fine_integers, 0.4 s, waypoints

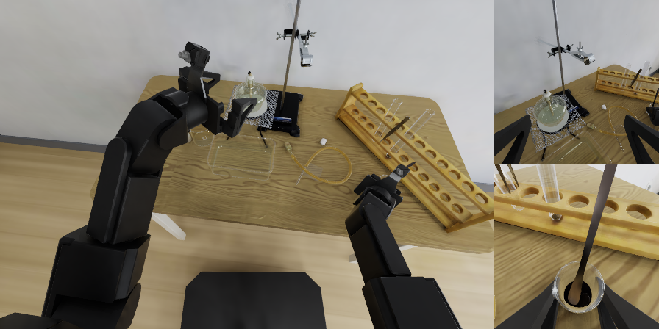R 506 -380 27, 62 -61 -49, -69 -72 1, 36. L 563 56 330, 72 -66 -22, -68 -73 0, 99. Base. Camera 217 27 631, 51 0 -86, 1 -100 0
50617,-37982,2737,22517,-9042,13068,3632,56288,5639,33035,20011,-7849,16070,9941,0,0,0

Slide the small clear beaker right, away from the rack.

50058,-38916,2639,22412,-9119,13112,2432,56288,5640,33034,20016,-7846,16072,9941,-2,-1,0
